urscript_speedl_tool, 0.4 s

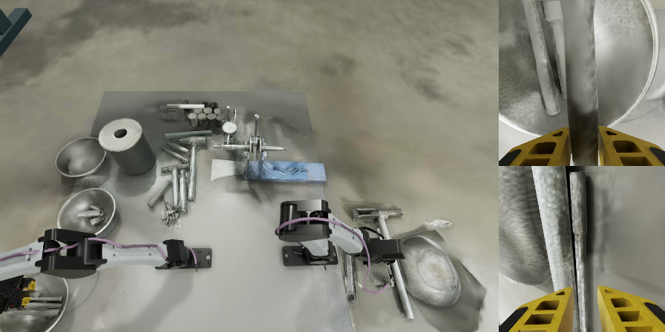R 499 932 187, 65 76 2, -76 65 -1, 18. L -624 832 62, 3 100 1, 2 -1 100, 18. Camera 969, 2 85 52, 100 -2 0

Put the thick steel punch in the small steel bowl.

speedl(in_tool([0.001, -0.002, 0.038, 0.01, -0.01, -0.02]), a=5) # right
rq_move(210) # right
speedl(in_tool([-0.005, 0.001, 0.159, 0.00, 0.01, 0.00]), a=5) # left
rq_move(255) # left
